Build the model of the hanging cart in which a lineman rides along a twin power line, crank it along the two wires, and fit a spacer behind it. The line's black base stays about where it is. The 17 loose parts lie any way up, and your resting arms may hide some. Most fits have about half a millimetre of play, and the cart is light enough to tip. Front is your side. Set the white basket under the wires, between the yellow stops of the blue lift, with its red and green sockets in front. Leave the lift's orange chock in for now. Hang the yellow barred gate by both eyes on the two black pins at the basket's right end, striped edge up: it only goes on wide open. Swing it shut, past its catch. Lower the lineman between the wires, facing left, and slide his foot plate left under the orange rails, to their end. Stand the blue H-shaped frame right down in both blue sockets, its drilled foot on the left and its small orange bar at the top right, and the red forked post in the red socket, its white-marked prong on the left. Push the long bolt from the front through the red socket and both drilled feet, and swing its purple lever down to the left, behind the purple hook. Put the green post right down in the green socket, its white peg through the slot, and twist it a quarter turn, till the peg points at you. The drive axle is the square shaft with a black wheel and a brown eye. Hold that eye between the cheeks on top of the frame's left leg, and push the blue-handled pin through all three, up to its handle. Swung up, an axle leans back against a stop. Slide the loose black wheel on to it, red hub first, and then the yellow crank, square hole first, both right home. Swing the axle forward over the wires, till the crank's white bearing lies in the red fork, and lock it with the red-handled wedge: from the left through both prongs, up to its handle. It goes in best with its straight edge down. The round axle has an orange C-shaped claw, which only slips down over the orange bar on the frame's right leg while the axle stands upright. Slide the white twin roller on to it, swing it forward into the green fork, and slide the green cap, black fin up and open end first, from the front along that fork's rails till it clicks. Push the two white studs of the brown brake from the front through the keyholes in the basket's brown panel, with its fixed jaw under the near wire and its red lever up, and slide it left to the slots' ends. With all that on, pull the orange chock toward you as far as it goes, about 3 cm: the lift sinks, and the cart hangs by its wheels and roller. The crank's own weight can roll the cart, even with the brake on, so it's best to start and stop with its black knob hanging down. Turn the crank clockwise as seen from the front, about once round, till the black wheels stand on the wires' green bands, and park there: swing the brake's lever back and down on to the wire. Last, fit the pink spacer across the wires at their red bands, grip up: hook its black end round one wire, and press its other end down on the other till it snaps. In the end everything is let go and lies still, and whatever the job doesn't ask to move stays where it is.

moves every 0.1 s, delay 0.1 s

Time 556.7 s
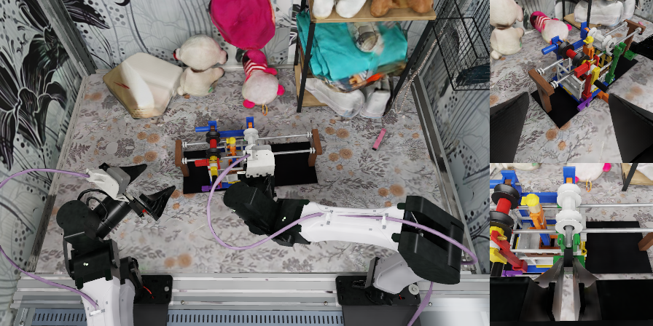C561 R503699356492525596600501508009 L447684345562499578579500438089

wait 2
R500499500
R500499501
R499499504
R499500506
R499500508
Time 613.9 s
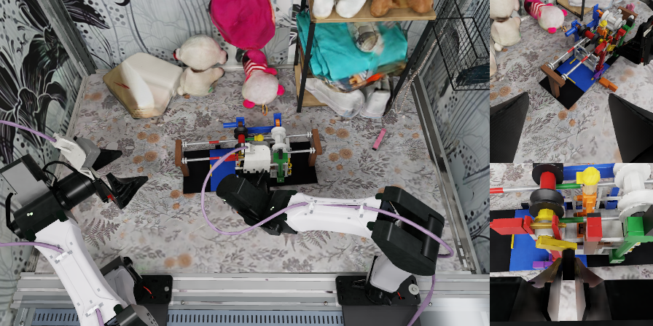C561 R501710360495537593600503504014 L436670345569516571572499431089

R500509492496496497500
R500508493496496497500
R501507493496497497500
R501506494497497497500
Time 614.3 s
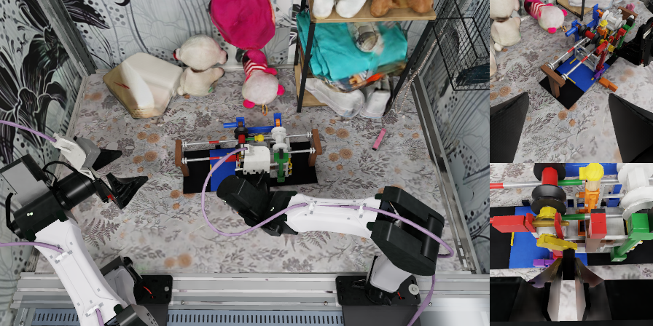C561 R501710360494538592600503506014 L436670345569516571572499431089

R501505495497498498500
R501504495498498498500
R502504496498499498500
R501504496
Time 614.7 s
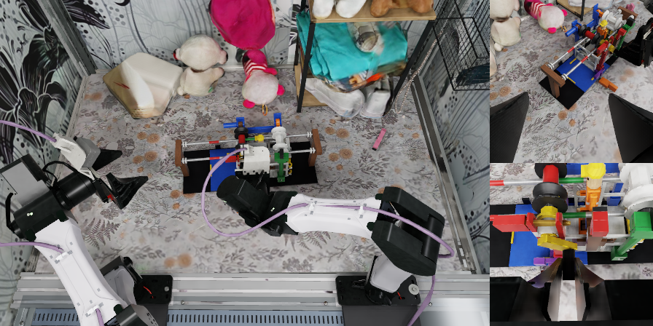C561 R501711359493539592600502507014 L436670345569516571572499431089

R501502499
R501502499
R501502499
R501502499
R501502500
R501502500
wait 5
L498505506492496499500
L496510511485492498500
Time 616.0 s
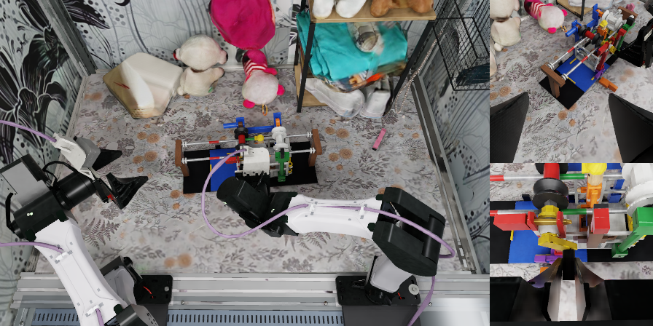C561 R501711358493540591600502507014 L436670345568516571572499431089

L503517521472488495500
L511522529462486493500
L522524538455483493486
L524523547451479495486
